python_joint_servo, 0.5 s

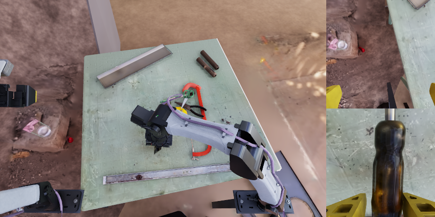R joints 62 130 111 -67 -1 66, 215 5 62, 2 7 -100, -7 -100 -7, 36. L joints 12 77 98 -83 5 11, 278 441 313, 48 1 -88, -1 -100 -1, 94. Camera -26 -18 782, 49 0 -87, 0 -100 0
right.servo_j([1.079, 2.269, 1.940, -1.167, -0.013, 1.147])
right.gripper.move(0.036)
left.servo_j([0.202, 1.352, 1.717, -1.445, 0.088, 0.190])
left.gripper.move(0.094)

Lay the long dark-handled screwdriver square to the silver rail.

right.servo_j([1.181, 2.266, 1.875, -1.085, -0.050, 1.098])
right.gripper.move(0.000)
